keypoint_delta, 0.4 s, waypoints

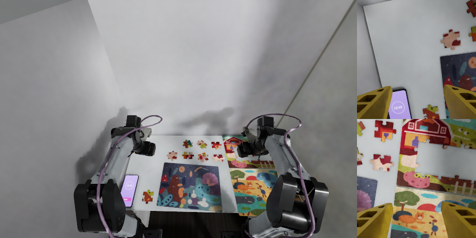R 326 671 429, -3 94 33, 99 -1 14, 61. L -187 656 440, 8 93 36, 98 -1 -20, 65. Camera 821, -2 71 71, 100 3 0

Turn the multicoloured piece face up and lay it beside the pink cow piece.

R500487494496496504496499505 L500500500504499499495499501
